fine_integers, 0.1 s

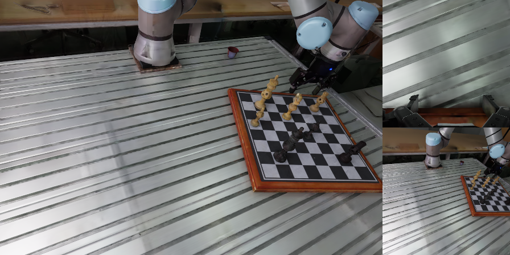R 335 458 6, -6 2 -100, 36 93 0, 90. Camera 722 -272 500, -55 39 -74, 42 89 16
33456,45801,595,-5588,-30315,-158,8969

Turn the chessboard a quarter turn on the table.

35483,45705,419,-6460,-30144,-183,8968
